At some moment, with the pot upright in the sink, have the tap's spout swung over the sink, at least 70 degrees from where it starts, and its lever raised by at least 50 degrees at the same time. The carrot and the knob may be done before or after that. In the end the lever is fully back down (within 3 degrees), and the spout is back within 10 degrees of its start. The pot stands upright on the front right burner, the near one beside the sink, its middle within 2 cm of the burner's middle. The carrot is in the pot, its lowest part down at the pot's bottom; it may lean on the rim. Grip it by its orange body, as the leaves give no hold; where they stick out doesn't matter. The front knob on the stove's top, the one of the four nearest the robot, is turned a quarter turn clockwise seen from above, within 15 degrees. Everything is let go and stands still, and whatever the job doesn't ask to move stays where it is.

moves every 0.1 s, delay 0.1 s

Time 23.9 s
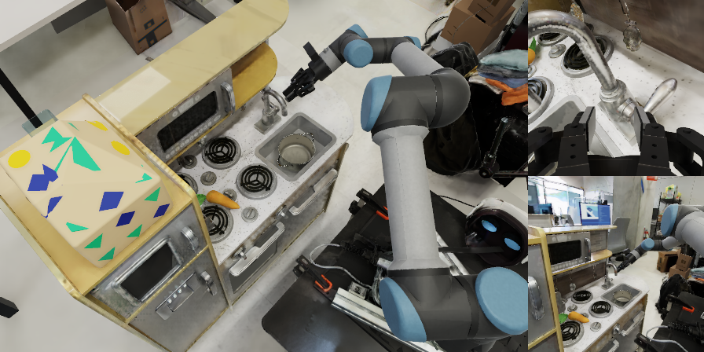C559 R521760483426557464480532593033

R510491483510486502466
R510491482511484503466
R508493484509487502490
R507494483509486502482
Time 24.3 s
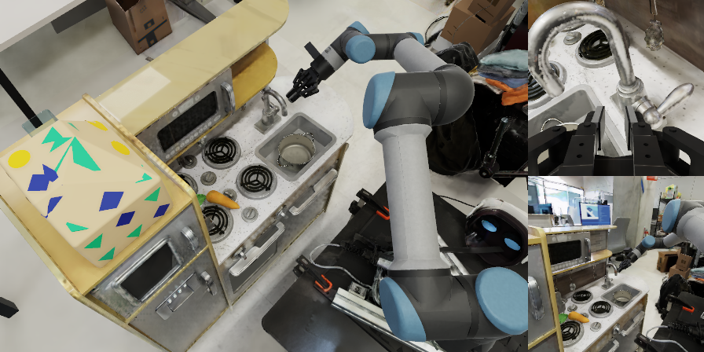C559 R523758479429559461468524592002

R506495481510486502500
R505496479511484502500
R503497483509487502500
R501497482510486502500
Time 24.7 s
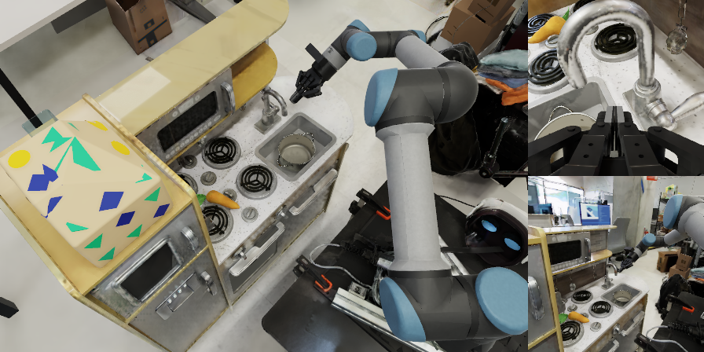C559 R525757475433561457458516589001

R500497481511485502499
R499498480511485502499
R495498480509488502499
R490499481506492501499
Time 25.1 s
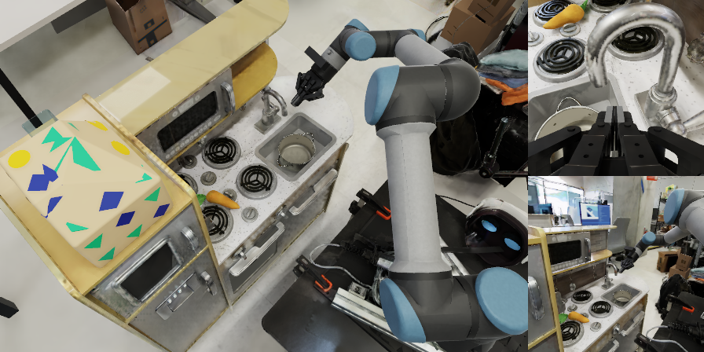C559 R526756471437564455447508585001

R488499483503495501499
R487500483502503500499
R487500484501510500499
R487501484501517500499
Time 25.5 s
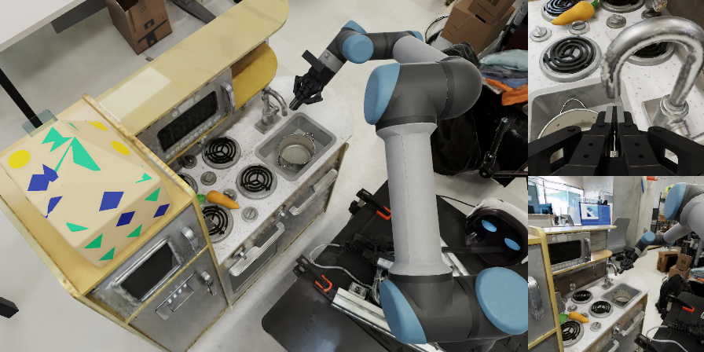C559 R524756466438564456446505584001

R486500484501521500499
R485500483501525500499
R485500482501527500499
R488500486501522501499
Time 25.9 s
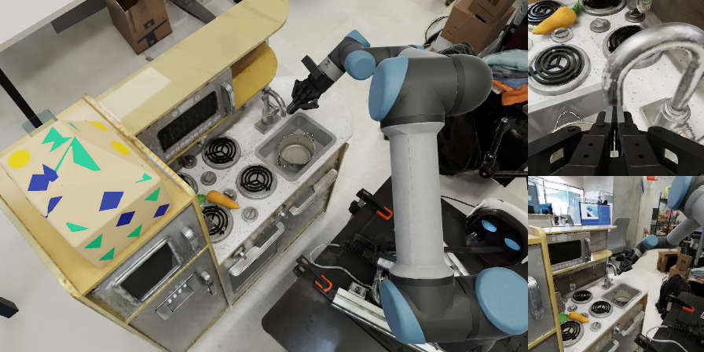C559 R521756463431565468462505592001

R487499486501523501499
R485499486501525501499
R488499489501520501499
R485499489501522500499
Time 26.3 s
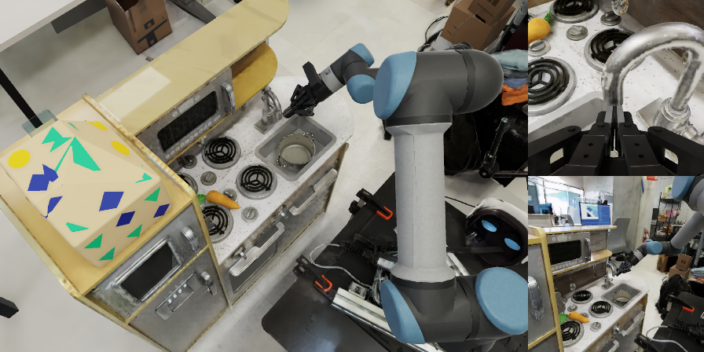C559 R518756460426565483481504598001

R483499489501524500499
R485499491501519500499
R483499490501522501499
R482500490501523501499
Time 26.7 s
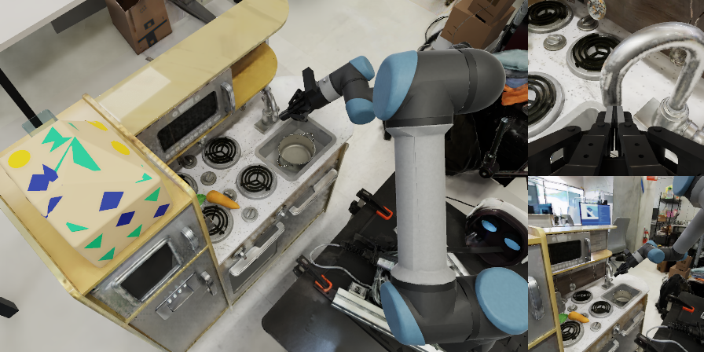C559 R515756458425566497499503600001

R484500492501519501499
R482500492501522501499
R481502492500523500499
R484503493500520500499
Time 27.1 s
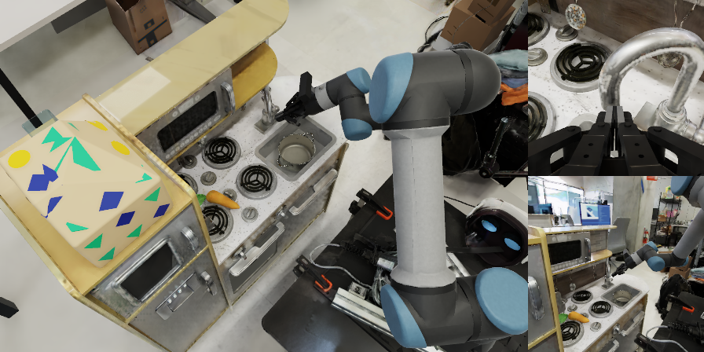C559 R511755456425565512517501599001

R482504493500522500499
R480505493500524500499
R483505494500519501499
R481506495500522501499
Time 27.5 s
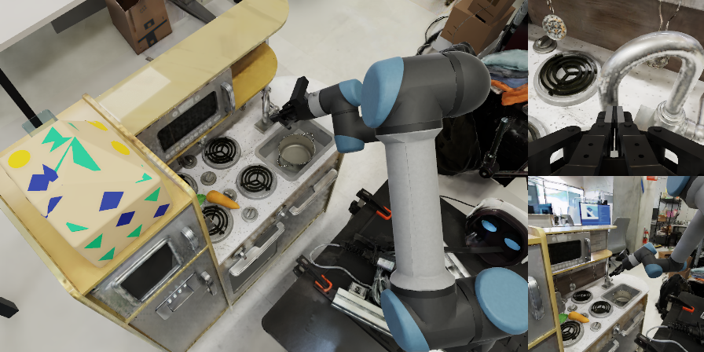C559 R507755455429565526535501594001

R480506496500523501499
R483506496500519500499
R482506497500522500499
R481506498500523500499
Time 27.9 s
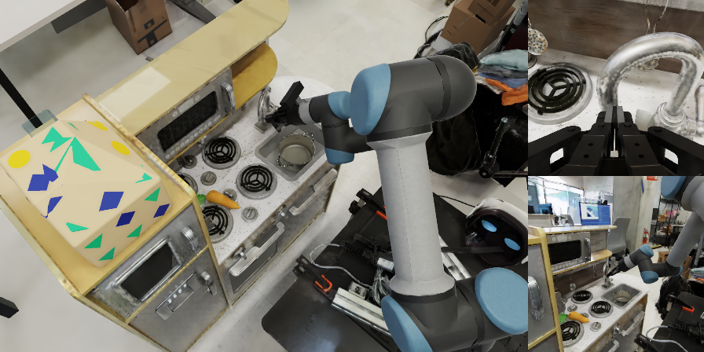C559 R503755455434565539551500586001

R484506498500520500499
R483506499500520500499
R483506500500520500499
R486506500500516500499
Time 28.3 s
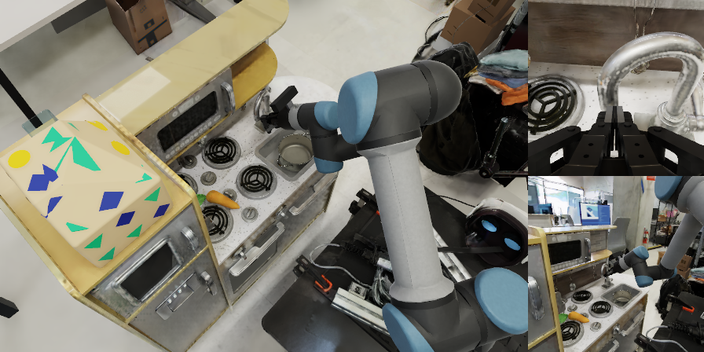C559 R499755455443565550565500576001

R487506500500514501499
R489506500500513501499
R491505500500510501499
R493505499500507500499
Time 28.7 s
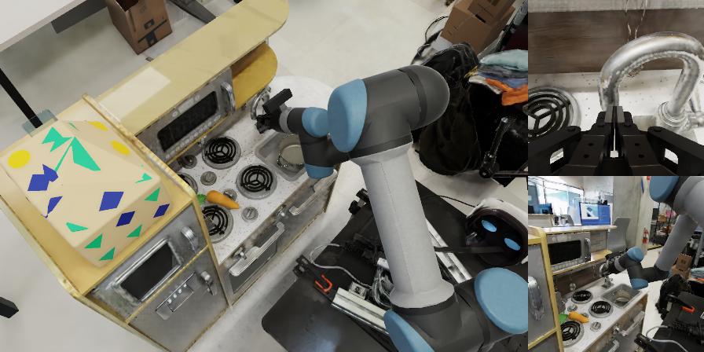C559 R497755456449565557574500567001

R497502496500504500499
R500500493
R504496490500501500540
R506491488500500500540
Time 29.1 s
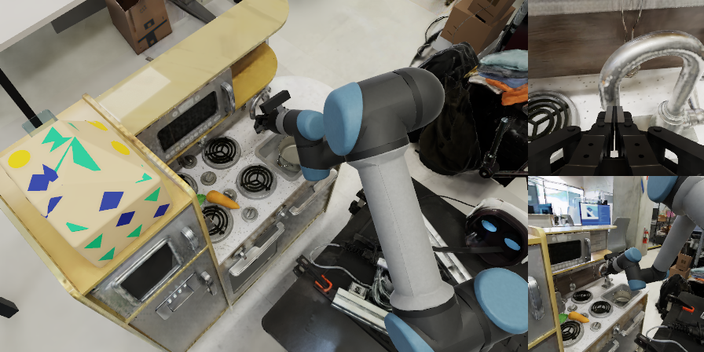C559 R497755455451565558576500564001

R505490490500500500540
R506488490500500500540
R506486490500500500540
R505487491500500500524
